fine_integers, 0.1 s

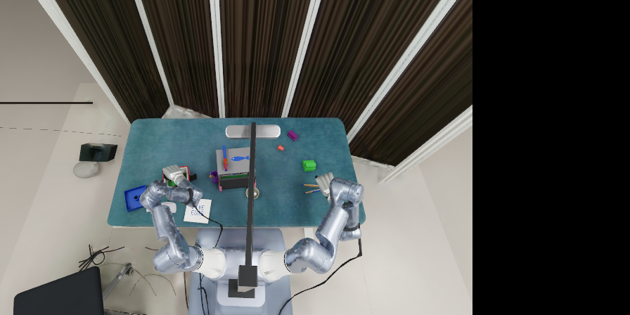R 362 -401 168, 8 3 -100, 93 35 8, 98, tips -29 71 129, -37 156 134, -34 78 77, -48 82 65, -65 81 58. L 442 363 57, -3 2 -100, 85 53 -2, 12, tips -6 103 109, 12 111 143, 13 81 72, 32 79 72, 49 80 66. Camera -114 24 1347, 48 1 -88, 2 -100 0
36156,-40101,16819,17619,25454,1114,9825,-2874,7108,12909,-3708,15601,13365,-3422,7755,7699,-4762,8173,6452,-6528,8054,5815,44183,36273,5682,-15000,-27168,32,1181,-621,10253,10883,1200,11087,14328,1309,8148,7151,3241,7855,7228,4935,8044,6591

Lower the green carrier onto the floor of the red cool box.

36157,-40097,16821,17603,25465,1118,10393,-2868,7167,12884,-3720,15535,13378,-3422,7755,7698,-4759,8173,6448,-6528,8054,5815,44066,36269,5485,-14903,-27229,40,3034,-614,10229,10939,1199,11054,14314,1309,8149,7150,3241,7855,7227,4930,8046,6578
